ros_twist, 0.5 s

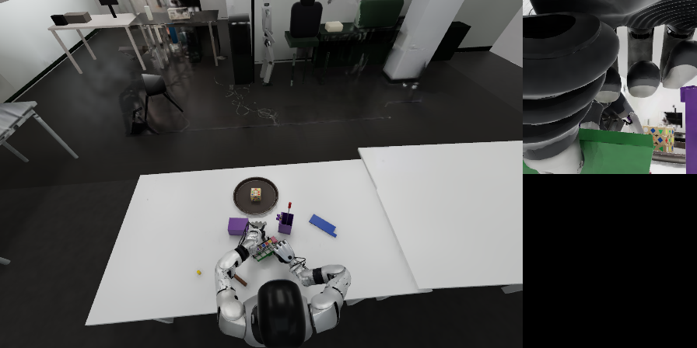R 298 -16 57, 54 48 -69, -56 -41 -72, 36, tips -8 -77 132, -9 -126 132, 4 -79 86, 19 -84 84, 33 -87 74. L 394 23 18, -7 -20 -98, 99 -14 -4, 75, tips -20 55 138, -21 146 130, -1 79 85, 14 83 83, 28 83 77. Camera -73 42 1062, 64 -2 -77, -6 -100 -2

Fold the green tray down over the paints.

right_twist: {linear: {x: 0.013, y: 0.007, z: 0.019}, angular: {x: 0.00, y: 0.00, z: 0.00}}
right_gripper: {position: 0.039}
right_thumb: {thumb_x: 0.000, thumb_y: 0.000, thumb_z: 0.000}
right_index: {index_x: 0.000, index_y: 0.000, index_z: 0.000}
right_middle: {middle_x: 0.000, middle_y: 0.000, middle_z: 0.000}
right_ring: {ring_x: 0.000, ring_y: 0.000, ring_z: 0.000}
right_little: {little_x: 0.000, little_y: 0.000, little_z: 0.000}
left_twist: {linear: {x: 0.000, y: 0.000, z: 0.000}, angular: {x: 0.00, y: 0.00, z: 0.00}}
left_gripper: {position: 0.079}
left_thumb: {thumb_x: 0.000, thumb_y: 0.000, thumb_z: 0.000}
left_index: {index_x: 0.000, index_y: 0.000, index_z: 0.000}
left_middle: {middle_x: 0.000, middle_y: 0.000, middle_z: 0.000}
left_ring: {ring_x: 0.000, ring_y: 0.000, ring_z: 0.000}
left_little: {little_x: 0.000, little_y: 0.000, little_z: 0.000}
